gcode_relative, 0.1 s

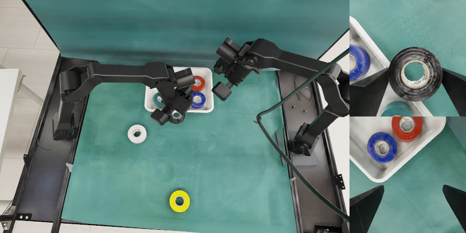R 201 -163 126, 11 14 -98, 78 -62 0, 86. L 94 28 71, -19 -27 -94, -81 59 0, 67. Camera -242 20 865, 38 2 -93, 6 -100 1

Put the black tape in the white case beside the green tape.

T1 G91 G1 X0.0 Y0.0 Z0.0 A0.0 B0.0 C0.0 S86.0
T2 G91 G1 X24.0 Y-0.9 Z0.3 A0.0 B0.0 C-0.4 S25.2
